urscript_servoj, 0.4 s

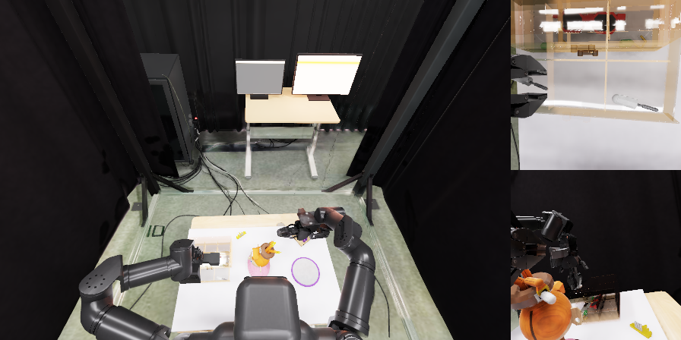R joints 83 -152 -32 -58 -142 64 82, 458 -117 232, -12 99 -2, -21 -5 -98, 0. L joints -107 67 -129 -135 29 62 -49, 323 292 90, -6 0 -100, -100 -2 6, 22. Camera -42 38 1211, 68 -4 -73, -3 -100 2
servoj([1.4529, -2.6538, -0.5648, -1.0070, -2.4860, 1.1257, 1.4257]) # right
rq_move(255) # right
servoj([-1.8623, 1.1750, -2.2490, -2.3583, 0.5032, 1.0748, -0.8587]) # left
rq_move(201) # left

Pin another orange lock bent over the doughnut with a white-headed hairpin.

servoj([-1.8472, 1.1721, -2.2481, -2.3520, 0.5047, 1.0694, -0.8447]) # left
rq_move(206) # left
